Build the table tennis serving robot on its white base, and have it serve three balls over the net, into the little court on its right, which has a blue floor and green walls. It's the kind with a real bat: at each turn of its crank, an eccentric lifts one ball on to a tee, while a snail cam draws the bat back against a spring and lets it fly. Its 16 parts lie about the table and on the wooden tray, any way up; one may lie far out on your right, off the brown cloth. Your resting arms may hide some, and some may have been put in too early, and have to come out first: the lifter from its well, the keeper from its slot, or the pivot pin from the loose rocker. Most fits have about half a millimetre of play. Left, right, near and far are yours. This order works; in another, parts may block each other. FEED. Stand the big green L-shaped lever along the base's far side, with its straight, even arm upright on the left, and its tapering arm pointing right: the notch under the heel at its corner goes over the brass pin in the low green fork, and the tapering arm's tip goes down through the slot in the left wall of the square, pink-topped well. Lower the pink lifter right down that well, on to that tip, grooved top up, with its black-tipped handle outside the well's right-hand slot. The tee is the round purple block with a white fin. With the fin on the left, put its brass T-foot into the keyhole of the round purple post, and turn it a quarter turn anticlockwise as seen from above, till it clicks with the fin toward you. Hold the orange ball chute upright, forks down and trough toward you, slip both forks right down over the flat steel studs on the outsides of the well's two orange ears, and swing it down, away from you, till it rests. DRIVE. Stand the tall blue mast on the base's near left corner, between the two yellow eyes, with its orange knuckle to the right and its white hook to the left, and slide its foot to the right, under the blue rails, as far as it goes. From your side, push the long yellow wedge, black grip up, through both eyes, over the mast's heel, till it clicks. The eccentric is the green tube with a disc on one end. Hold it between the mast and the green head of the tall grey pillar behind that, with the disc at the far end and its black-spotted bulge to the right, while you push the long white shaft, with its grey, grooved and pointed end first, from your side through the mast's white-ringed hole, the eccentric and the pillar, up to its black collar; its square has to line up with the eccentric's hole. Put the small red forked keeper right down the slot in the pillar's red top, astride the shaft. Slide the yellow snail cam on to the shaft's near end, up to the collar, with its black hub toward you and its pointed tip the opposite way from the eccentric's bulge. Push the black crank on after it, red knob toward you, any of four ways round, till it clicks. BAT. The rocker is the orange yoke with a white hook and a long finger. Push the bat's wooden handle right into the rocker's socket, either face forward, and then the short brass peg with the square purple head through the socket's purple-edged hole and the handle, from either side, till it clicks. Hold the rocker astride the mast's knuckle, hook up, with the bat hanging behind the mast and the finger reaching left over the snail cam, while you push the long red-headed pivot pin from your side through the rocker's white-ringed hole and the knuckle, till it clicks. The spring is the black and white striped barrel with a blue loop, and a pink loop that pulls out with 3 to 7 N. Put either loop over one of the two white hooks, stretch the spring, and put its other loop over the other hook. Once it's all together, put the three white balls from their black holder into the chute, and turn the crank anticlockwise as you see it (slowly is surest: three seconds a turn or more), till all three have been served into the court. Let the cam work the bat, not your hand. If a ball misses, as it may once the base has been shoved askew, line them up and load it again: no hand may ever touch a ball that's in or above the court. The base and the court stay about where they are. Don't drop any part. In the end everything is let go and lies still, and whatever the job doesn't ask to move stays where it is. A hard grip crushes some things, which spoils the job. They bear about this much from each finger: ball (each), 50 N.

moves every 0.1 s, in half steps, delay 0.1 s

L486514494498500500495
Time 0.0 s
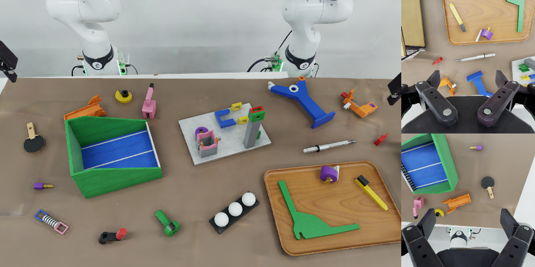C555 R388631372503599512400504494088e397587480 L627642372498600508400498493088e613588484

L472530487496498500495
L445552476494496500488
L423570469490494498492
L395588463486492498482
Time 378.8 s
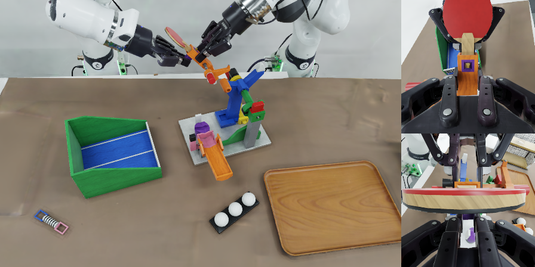C555 R494650415584553508522480405016e391585514 L500648417429563469478523595031e624586517

R531456537 L494504508
R529458537 L494504506
R529458537 L494504506
R529460537 L494506506
R529460537 L494506506
R529460537 L494506506
R529460537 L494506506
R529460537 L494506506
R523468529 L494504506
R519474523 L496504504
R515480519 L496502502
R512484514502500498490
R510486512 L498500502500500500490
R506490508 L498500500
R504494504500500500490
R500498500 L500498498
hold
R500498500500500500514
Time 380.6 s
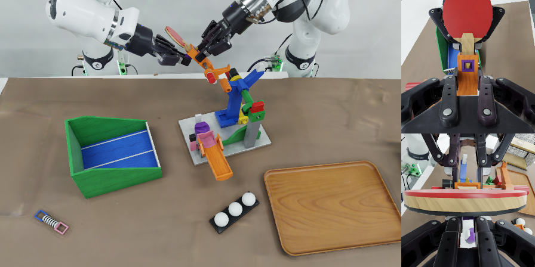C555 R495650415584553508522479405016e391585515 L500648417429563468478523595031e624586517

R500498500500500500513
R500498500500500500513
R500500500500500500506
L504498492
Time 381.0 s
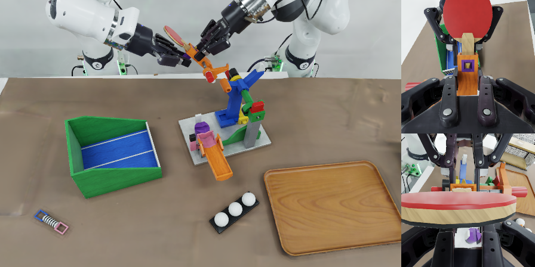C555 R495650415584553508522479405029e391585515 L499648418429563469479523595031e624586517

L506498490
L506498490
L506498490
L506498492
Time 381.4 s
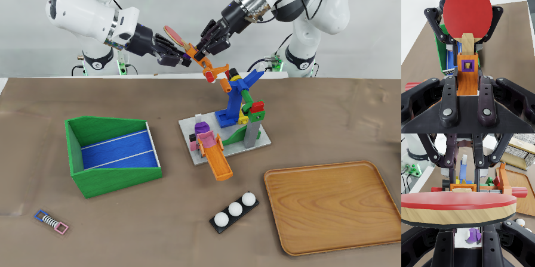C555 R495650415584553508522479405029e390585515 L499647418429563469479523595031e624586517

L504500494
hold
hold
hold
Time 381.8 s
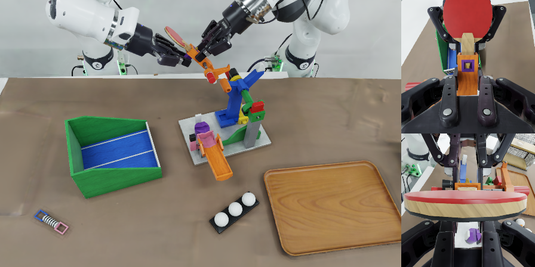C555 R495650415584553508522479405029e390585515 L500647417429563469478523595031e624586517

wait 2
R482490499
R464478497 L500500498
R436460496
R412444499
R401442517498496504500 L518498513500494498490
R401448531496496506500 L533498527502488494490
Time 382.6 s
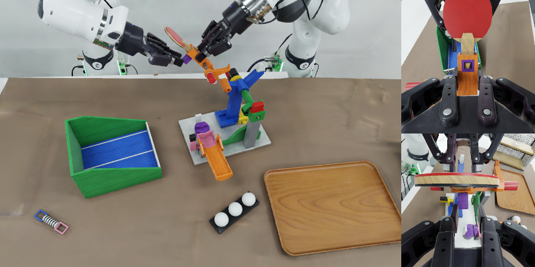C555 R486645411585552507522478405029e388586516 L500647417430563468477523595031e624586519

R414460549494494508500 L560496552502478490490
R426470560492492510500 L586496577504472486490
R432480566490492512500 L619492602507458480490
R434488568490492512500 L644490617509446476490
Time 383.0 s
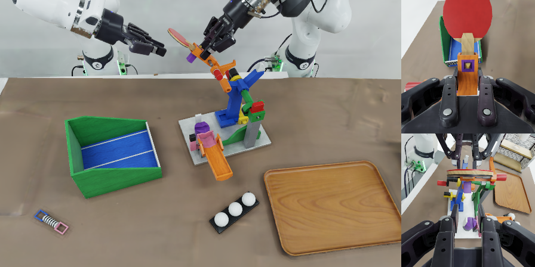C555 R477639415584554508526473407029e385588523 L506647422439570463467520592031e624590531

R434486572486490514500 L654490617511432470490
R435482576479486515500 L657494609513422468490
R437478578473482515506 L643496593515418468490
R437478580469480515506 L626496578519416469490
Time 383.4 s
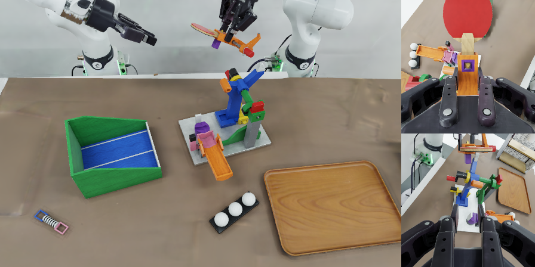C555 R470635422580559509534467412029e382591531 L525646439467582454439519577031e622603557

R445478576467480517508 L600492563523418473490
R454480573465480517500 L578488553527420477490
R466480567463480517505 L561488542531422481490
R476482563461478519500 L549488538535422483490
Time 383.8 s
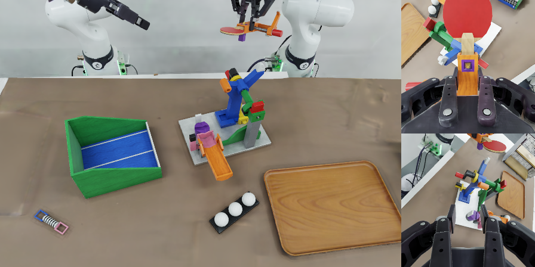C555 R466630429577564507544455422037e378596538 L540645449498591459414520547031e612611568

R486482558461478519505 L537490533539424485490
R494482552461478519500 L525492529540424489490
R502478546461478519500 L513492522544426493490
R509474540459478519500 L507494518546426498490
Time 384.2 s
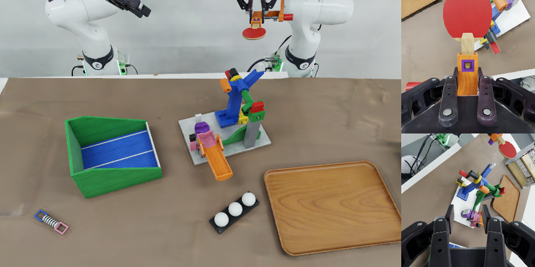C555 R467626435572569503555445437042e377599544 L547644454517596480402520510031e599608564

R517470531459480517500 L497494516546426506490
R523470523457480517500 L487494516548426512490
R532470513457482515500 L475494515547428518490e467448409
R536470507459482515500 L467494515545428523490
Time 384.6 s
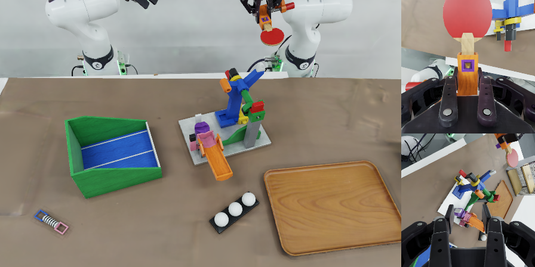C555 R472621439569573498565438455042e376601545 L551643455519598508406520472031e591600553

R538470501461484515500 L460492511543428527490
R540472495463486515500 L456490509541426531490
R543476485468488513500 L450488502539426535490
R543480477472490513500 L444486498537426539490
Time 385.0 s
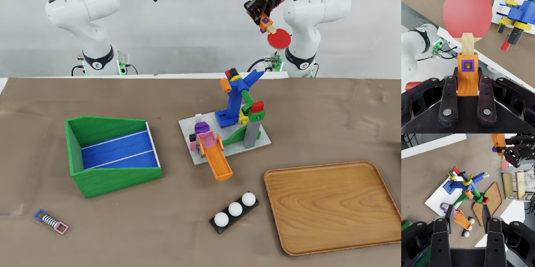C555 R480615440567574491569434472042e376600544 L548643454500595530423519439031e588595543

R543484471476490511500 L436484490533426543490
R545484469478492511500 L430486484529426545490
R541486469482492511500 L421490473524426547490
R535488471486494512500 L413492463518426549490
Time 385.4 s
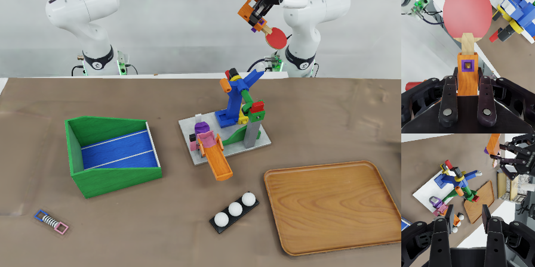C555 R487612437566574487572432482042e378598541 L541640449469588537450518416031e586594538

R531490473488496510500 L402492451512428548490
R529490473488496510500 L398492445506430546490
R535512475490498508500 L400492445501440540490
R539532477492500508500 L402492445497448534490e473530541
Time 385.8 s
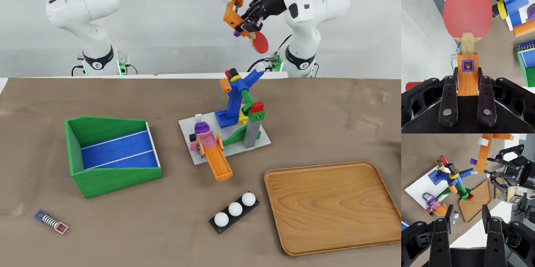C555 R492611434566574485573433486042e381594537 L527639439440576527479518404031e584594538

R547554478494500508500 L411494453495458526490e475526533
R551568480494500508500 L421494459495466522490
R547570482496500506500 L445492478495480516490
R541564485496500504500 L466492493496488514490
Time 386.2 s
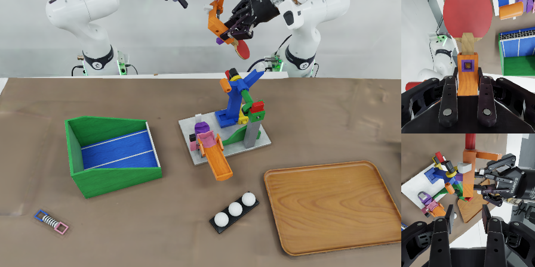C555 R499617432564575484574434487042e383592534 L518639432432571516494516402031e583595539

R524542491 L480490501496492512490
R512524496 L484490501496494512490
R502510502 L484490503496496512490
R500504504 L484490503496496510490
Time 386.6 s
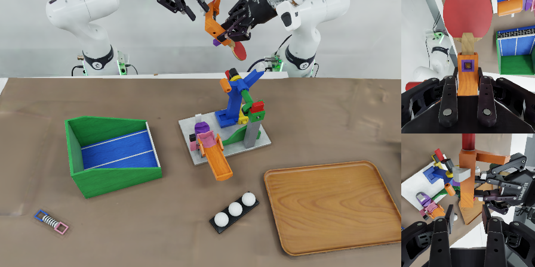C555 R503624430563576484575435488042e386591531 L516639431430570515496517401031e582596540

R498502504 L486492506496496508490
R498502504 L490494504494498506490
R498502504 L494498504496498504490
R498502504
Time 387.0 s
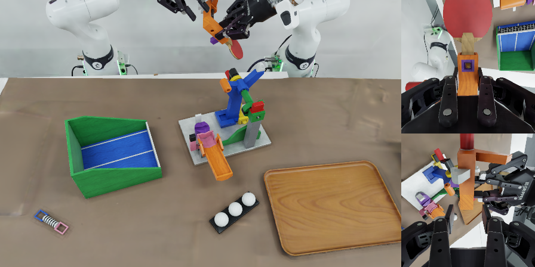C555 R504624430563576484575435488042e386590531 L514638432427568512497515401031e581597542

R496502504
R494500502
R494500502
R492498502 L498498498
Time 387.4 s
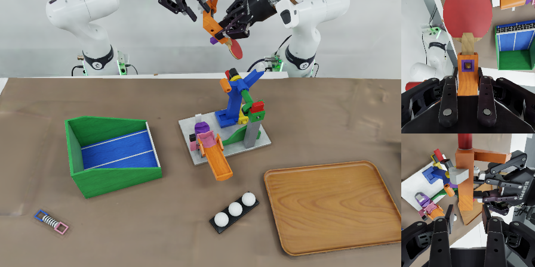C555 R504624430564576484575435489042e386591531 L514638432427568511498514401031e581598543

R492498502
R494498500
hold
hold
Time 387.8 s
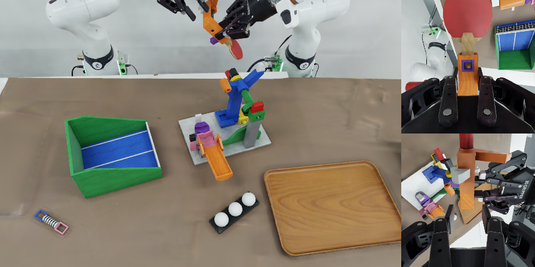C555 R503624430564575483575434489042e385591532 L514638432427568511498514401031e580598543

hold
hold
hold
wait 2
L498496500
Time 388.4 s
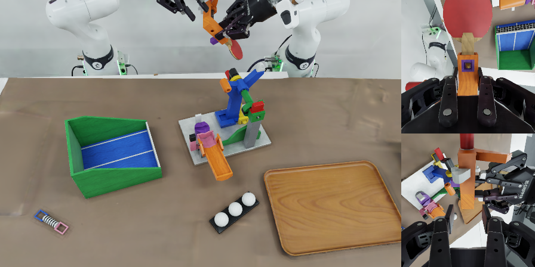C555 R503624430563575483575434489042e385591532 L514639432427568511498514401031e581598543

L498496500
hold
hold
hold
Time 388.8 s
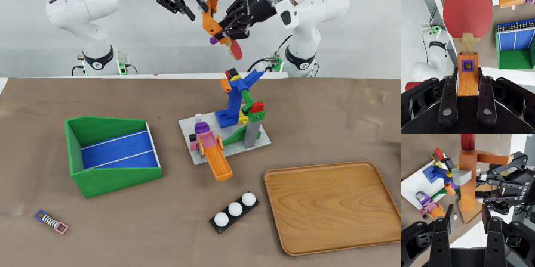C555 R503624430563575483575434489042e386591532 L514638431427567512497514401031e581598542

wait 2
R510512498
R518522495
R528534489502498500500
R539542481
R543542475
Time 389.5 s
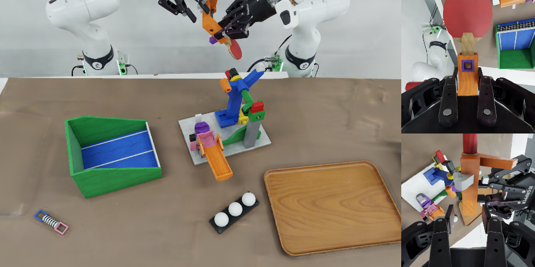C555 R505627431563576484575435489042e386591531 L514638432427567512497514401031e581597542

R543540475
R539532481
R535524485
R524514489
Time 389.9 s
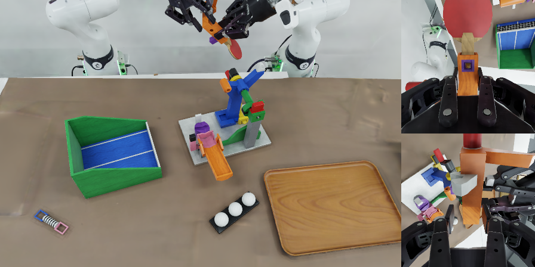C555 R509632429563576485575435488042e389589528 L514638432427567512497514401031e581597542

R518506491
R514502492
R514500492
R514500492
R514500492
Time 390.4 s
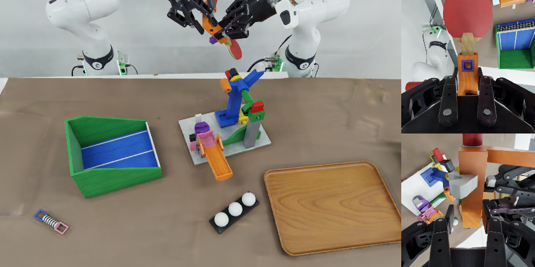C555 R509633428563576484575435488042e389589527 L514638432427567512497514401031e581597542

R514502496
R512502498
R508502500502498500460
R504500500502498500460
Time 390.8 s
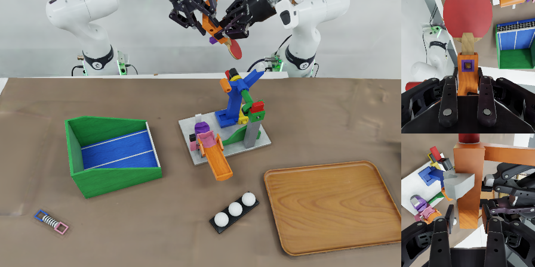C555 R511634428563576484575435489041e390588527 L514638432427567512497514401031e581597542

R502496498500498500460
R500494498500498500474
R500494498500500500478
R500494498500500500478
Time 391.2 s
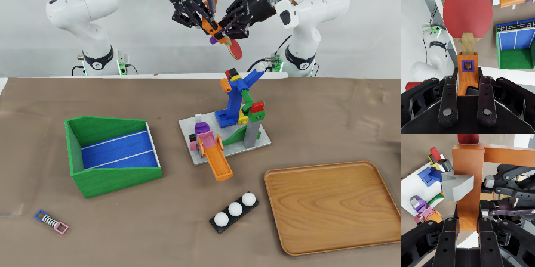C555 R511634428564576485575435489023e390588526 L514638431427567512497514401031e581597542

R500494498500500500478
R498494498
R498496498
R498496500
R498496500
R498496500
R498496500
R498496500
R498496500 L500504502
L500504502
L500504502
L500504502
L500504500
L500504500
L500504500
L500504500
L500504500
L500504500
L500504500
L500504500500500498515
L500504500500500498515
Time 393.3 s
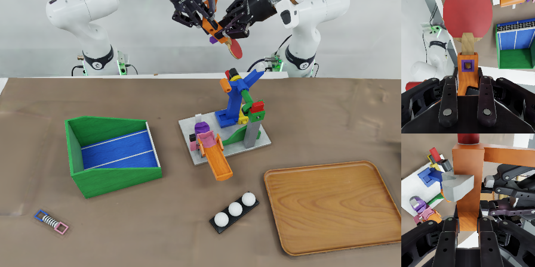C555 R511634428564576485575435489023e390588526 L514638432427567512497514401031e581597542

L500504500500500498515
L498500498500500500509
R496516504 L498492496
R496522506 L498490494
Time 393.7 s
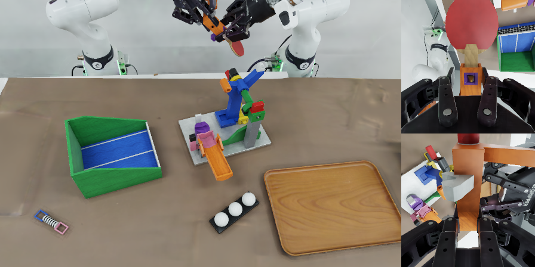C555 R512630427565575484574434490023e390588526 L514639432428569513496515401046e581597542

R496522506 L498490494
R496520504 L498490494
R498514504 L498490494
R500508502 L498490494
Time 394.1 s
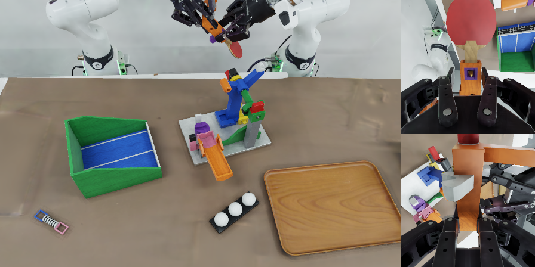C555 R511633427563576485575435489023e390588526 L514639432428569513497515401046e581597542

L498492494
R502500502 L512476492
R502500502 L526462491500498504500
L546446490
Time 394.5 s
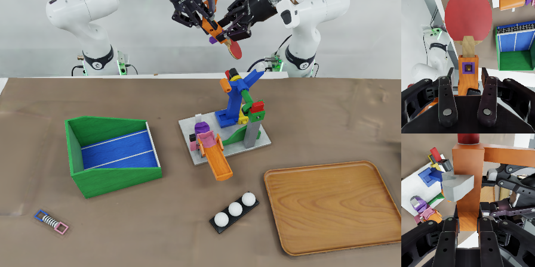C555 R511634428563576485575435489023e390588526 L516637431427568511497514401046e582597542

L562440492
L562448496
L556460498502504496500
R484504505500498502490 L544472507504506492500
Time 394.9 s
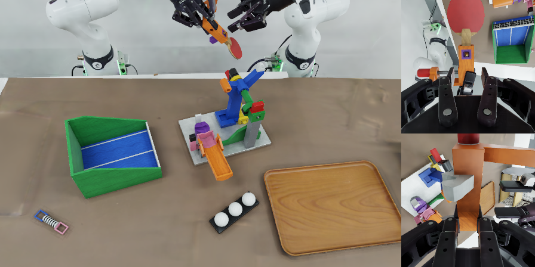C555 R511634428563576485575435489023e390588526 L524627430425565510498513401046e583597542

R468512513498496504490 L538480515506506490500
R445522516496490512490 L539480521508508486500
R425530522493484518490 L543478523508508486500
R419534515491476528490 L561462536513512478500
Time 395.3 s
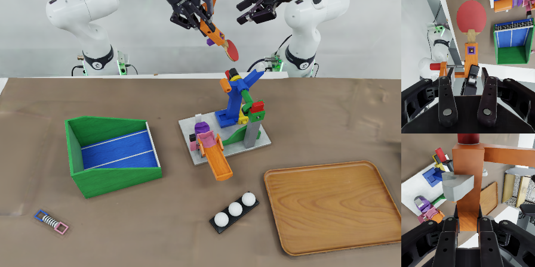C555 R507637429560579486579439490023e389588527 L529623433428568513496515401046e584596541

R422538505487472534490 L577450547515516472500
R445544482485468540490 L598434565519524455500
R467550463483464545490e528480449 L612422576522532443500
R504554436480462551490e557470408 L608424576520538431500
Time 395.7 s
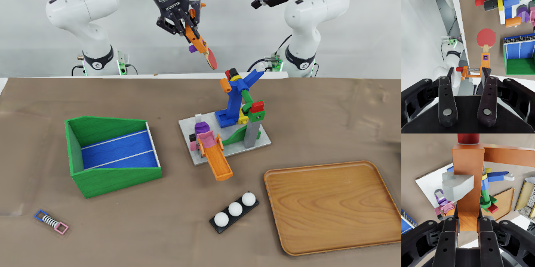C555 R496644428544588485590456504023e390588526 L541615444444579524490523403046e586594538

R539556413482462555490 L598428569516540424500
R577558400486464552490 L578444561509544420495
R600560393488468546490 L560456554503546418495
R601552399493478536490 L544468547495550420495
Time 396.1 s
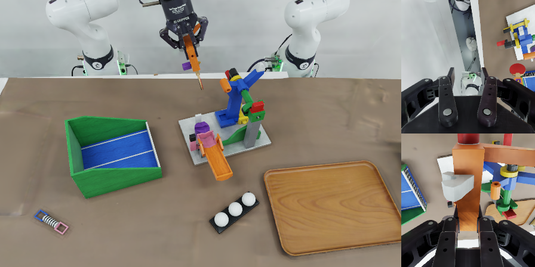C555 R501653416522595478596483523023e399585514 L555606456485592536484533407041e588591532

R593544409495484528490 L537474543486554424500
R576530428499490520490 L529484539480556427500
R562520444499492516490 L523490537474556431500
R545514457502494512490 L515500535468558435500
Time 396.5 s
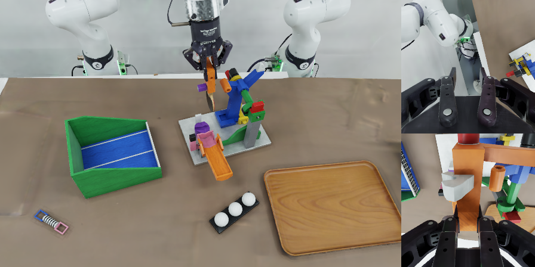C555 R513659405512596475595496530023e411585497 L559604463530592524474533409040e589591533

R535512469502496510490 L513508532462558439500e513538600
R527518477502498508490 L507518528454560442500e524554629
R523524481502498506490 L507526526450562446500
R516536489502498506490 L505536520446564450500
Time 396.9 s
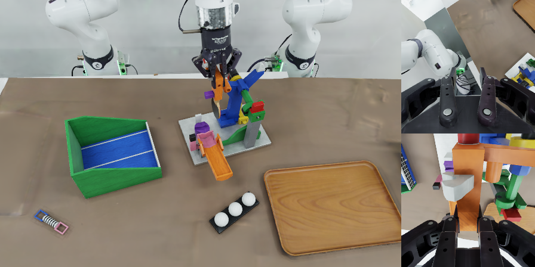C555 R516662401510596475595499531023e415586490 L556604468557582492455523414040e592596544

R512544490 L505540516442564452500
R510534492 L500546510439564456500
R510524492 L496548506439566460500
R508516494 L488556496437566466500
